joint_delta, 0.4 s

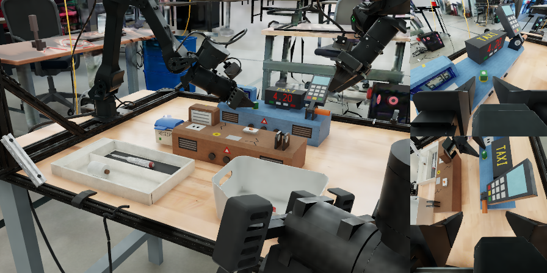R joints -47 85 65 -56 -31 -36, 162 -201 161, -20 50 -84, 96 -6 -27, 79. L joints 11 104 44 26 -27 -15, 153 39 90, 57 -65 -50, -75 -66 -1, 29. Camera -844 -372 426, 81 45 -38, 49 -87 -1

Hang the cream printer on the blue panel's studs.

R500500500500500500501 L478442471462481479550
